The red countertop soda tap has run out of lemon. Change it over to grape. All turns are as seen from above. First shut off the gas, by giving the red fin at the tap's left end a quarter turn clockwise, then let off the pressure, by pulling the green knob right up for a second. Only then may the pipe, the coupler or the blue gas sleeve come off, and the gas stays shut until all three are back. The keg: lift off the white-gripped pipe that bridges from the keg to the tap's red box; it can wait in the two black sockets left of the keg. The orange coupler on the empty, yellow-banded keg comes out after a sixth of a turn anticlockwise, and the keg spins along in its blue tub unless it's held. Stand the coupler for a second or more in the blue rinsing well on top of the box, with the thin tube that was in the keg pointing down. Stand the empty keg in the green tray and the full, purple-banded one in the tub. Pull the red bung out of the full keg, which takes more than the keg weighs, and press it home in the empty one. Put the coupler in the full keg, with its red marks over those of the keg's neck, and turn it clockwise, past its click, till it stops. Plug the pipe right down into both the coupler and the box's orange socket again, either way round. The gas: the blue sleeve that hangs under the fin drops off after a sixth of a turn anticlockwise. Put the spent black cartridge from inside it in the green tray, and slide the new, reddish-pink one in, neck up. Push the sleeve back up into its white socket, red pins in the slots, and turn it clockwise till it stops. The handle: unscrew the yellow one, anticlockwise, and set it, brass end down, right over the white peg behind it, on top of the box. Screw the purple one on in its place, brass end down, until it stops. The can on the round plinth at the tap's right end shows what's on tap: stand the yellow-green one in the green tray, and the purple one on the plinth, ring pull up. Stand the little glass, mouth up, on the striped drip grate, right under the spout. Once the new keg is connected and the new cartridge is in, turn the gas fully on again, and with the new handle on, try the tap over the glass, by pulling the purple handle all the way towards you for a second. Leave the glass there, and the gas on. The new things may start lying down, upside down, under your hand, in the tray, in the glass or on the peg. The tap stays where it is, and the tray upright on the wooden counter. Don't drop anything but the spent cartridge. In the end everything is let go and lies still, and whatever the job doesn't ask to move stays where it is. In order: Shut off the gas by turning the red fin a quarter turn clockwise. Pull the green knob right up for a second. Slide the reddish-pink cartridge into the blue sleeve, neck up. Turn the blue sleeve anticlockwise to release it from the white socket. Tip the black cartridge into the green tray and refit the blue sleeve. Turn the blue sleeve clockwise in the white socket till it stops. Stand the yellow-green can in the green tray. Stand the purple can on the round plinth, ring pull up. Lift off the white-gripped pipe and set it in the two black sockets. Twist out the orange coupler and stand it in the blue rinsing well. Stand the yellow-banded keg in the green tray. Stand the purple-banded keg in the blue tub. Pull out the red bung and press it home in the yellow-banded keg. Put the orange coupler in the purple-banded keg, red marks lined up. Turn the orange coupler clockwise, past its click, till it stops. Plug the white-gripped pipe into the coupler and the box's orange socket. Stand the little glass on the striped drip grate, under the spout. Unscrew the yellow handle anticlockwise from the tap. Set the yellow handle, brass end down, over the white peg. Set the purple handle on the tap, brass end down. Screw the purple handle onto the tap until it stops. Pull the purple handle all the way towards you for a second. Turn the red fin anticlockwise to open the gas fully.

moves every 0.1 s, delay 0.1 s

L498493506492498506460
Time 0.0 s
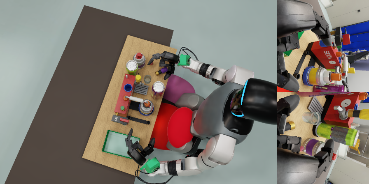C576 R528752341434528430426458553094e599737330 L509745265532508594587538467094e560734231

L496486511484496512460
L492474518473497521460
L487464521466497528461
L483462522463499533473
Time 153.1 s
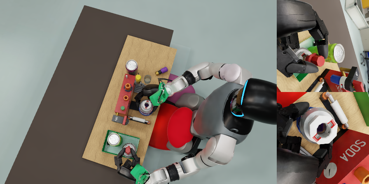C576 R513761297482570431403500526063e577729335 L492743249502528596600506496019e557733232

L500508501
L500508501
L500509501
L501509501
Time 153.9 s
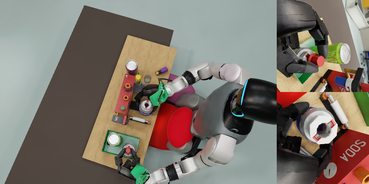C576 R513761297482570431403500526063e577729335 L492747249502527596600507496019e557733232

L501512501
L501511500
L501508501
L501505501
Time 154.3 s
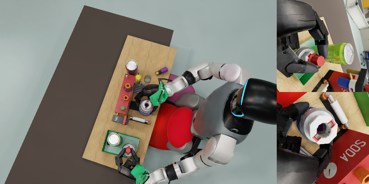C576 R513761297482570431403500526063e577729335 L492750249502527596600507496019e556733232

L501504501
L501504501
L501504501
L501503501
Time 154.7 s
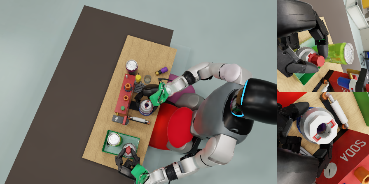C576 R513761297482570431403500526063e577729335 L492750249502527596600507496019e556733232

L501503501
L501503501
L500502500
R500500500500500501521 L500502500500500500522
R500500500499500501521 L500502500500500500522
R500500500500500501517 L501502500500500499515
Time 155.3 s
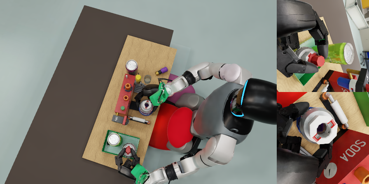C576 R513761297481569430403499525069e577729335 L492750249501527596600507497025e556733232

R500501501501501500511 L501500501500501500510
R501502502501501499508 L501500500500501500508
R501502501500500499507 L501499500500501501507
R500500500500500500506 L500499500500500501506
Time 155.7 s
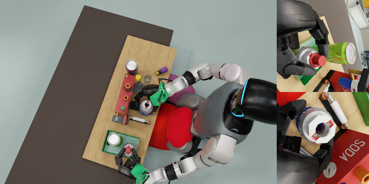C576 R513761297481570431403499526074e577729334 L492751249503527596600506496029e556733232

R500500500500500500505 L500499500500500501505
L500499500500500500505
L500499500500500500505
L500499500500500500505
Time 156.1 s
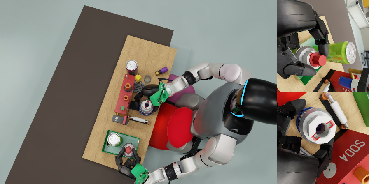C576 R513761297481570431403499526075e578729335 L492751249503528596600506495030e556733232

R501491506 L500500500500500500505
R502481511 L500500500500500500505
R504470513 L500490500500500500505
R505464512 L499480499500500500505
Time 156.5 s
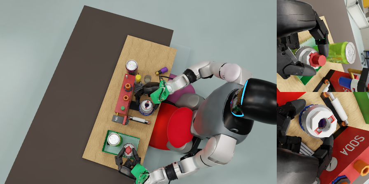C576 R514756301481570432404499526075e579729337 L492750249503528596600506495030e557733232

R503468498486500503500 L504469498503501499505
R500475485474500505500 L509464497507501497500
R496495484477500505500 L517458494511500496500
R494509492487500505500 L522455493514500496500
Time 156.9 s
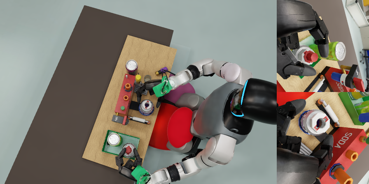C576 R514749298477552418404501527075e581729338 L496737248504521598600502495030e559734231

R496521497496500503500 L521461494513500497500
R498525498 L518468495511501498500
R499526497 L510482497506501499500
R500526498 L504491498503500499500
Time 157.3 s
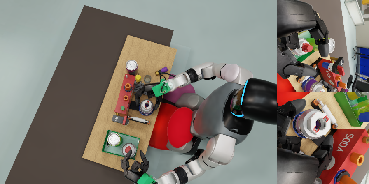C576 R513756298476550417404499528075e582731335 L502728247506511599600500494030e562734229

R501518498 L501497498
R501509499 L501498498
R502502498 L500498498
R502501497 L500499498
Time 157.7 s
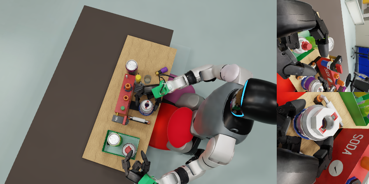C576 R513761299476551417404499528075e582732333 L502728246505510599600500495030e562734229

R502501497
R501500497
R501500498
hold
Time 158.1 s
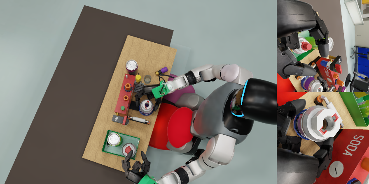C576 R513761298476551417404499527075e582732333 L502727246505510599600500495030e562734229

hold
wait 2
R500499499499499500460 L497494514494504503510
R500499498498499500460 L493488527489509505510
R500499499499499500460 L487484547479515510509
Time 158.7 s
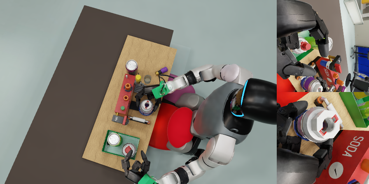C576 R513761298477550417403499526063e582732333 L501725250510514599599503490033e559732229

R500500500499499500460 L483484557473518513507
R500500500499500500460 L481489565468520516506
R499500500500500500460 L480494566466520518505
L482502567466519519505
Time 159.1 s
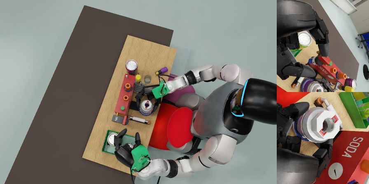C576 R514761298478550416403499526063e582732333 L494718271526549583592515463036e546726232

L484506568466518520505
L488513568466518519505
L490518567467517518505
L493527564469517515500
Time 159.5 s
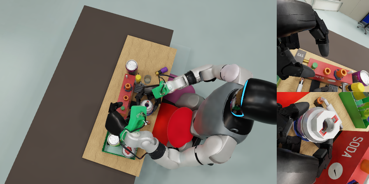C576 R513761298478550416403499526063e582732333 L490721298527584547573514433036e533715245

L495533561471516514500
L495534548476514511500
L495531538480512509500
L495519519488506506500
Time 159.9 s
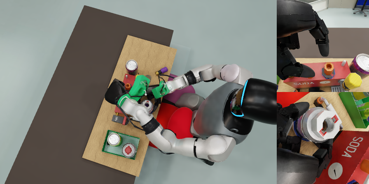C576 R513761298478550416403499526063e582732333 L490733315523595519559502419036e529709258

L496508507494502504500
L496498501498500503500
L498495503
L498493504
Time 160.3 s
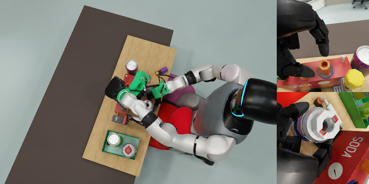C576 R513761298478550416403499526063e582732333 L489735315523596515559499419036e529707262

L499492505500501503500
L499494504
L499497502
L499498501
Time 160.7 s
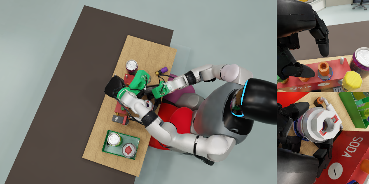C576 R513761298478550416403499526063e582732333 L489734316521597515558500418036e529706263

hold
hold
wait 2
L502506501
L503511502
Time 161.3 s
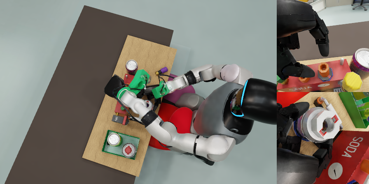C576 R513761298478550416403499526063e582732333 L489734317520597515558501419036e529706263

L503513502
L502509501
L502509500
L503510500
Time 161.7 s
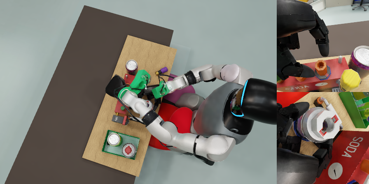C576 R513761298478550416403499526063e582732333 L489736317520597516558501419036e530707264

L503512501
L503511501
L503511500
L502509499
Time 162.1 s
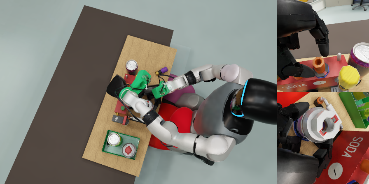C576 R513761298478550416403499526063e582732333 L490739318520597516558501419036e530708264

L502506499
L501504499
L501503500
L501503500
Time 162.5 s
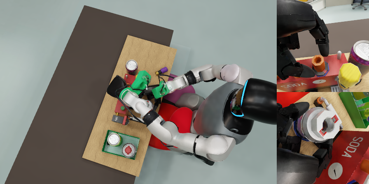C576 R513761298478550416403499526063e582732333 L490740318520597516558501419036e531709264

L501502499
hold
hold
hold
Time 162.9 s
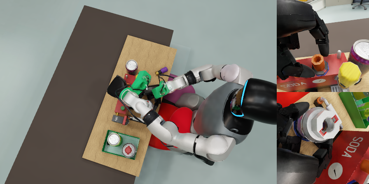C576 R513761298478550416403499526063e582732333 L491740318520597515558501418036e531709264

hold
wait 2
L500500500501500500461
L500501500501500500461
L500500501501500500475
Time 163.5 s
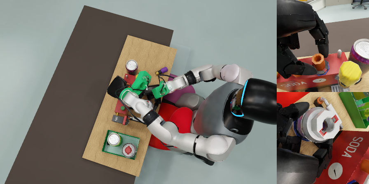C576 R513761298478550416403499526063e582732333 L491741318520597515558501419021e531709264

L500500501500500500482
L500500500500500500482
L500500500500500500482
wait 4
L500500500500492500490
L500500500500483500490
L501500500500472501490
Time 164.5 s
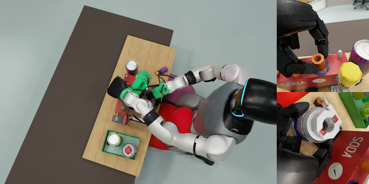C576 R513761298478550416403499526063e582732333 L490741318519597518565501424021e532710265

L501500499500466500490
L501499497500467501490
L499500496499470501490
L500500497499483501490
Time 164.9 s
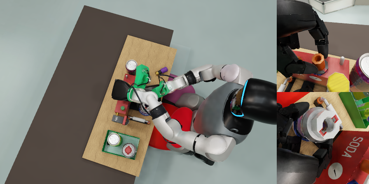C576 R513761298478550416403499526063e582732333 L491741318511596524588501453021e535713268

L498500497499492501490
hold
hold
hold
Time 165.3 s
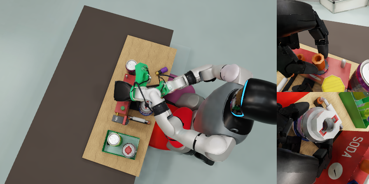C576 R513761298478550416403500526063e582732333 L491741317510596524591501459021e536713270

L499500499499499501524
L499500499499499501524
L500500499499500501518
L500499500500500500513
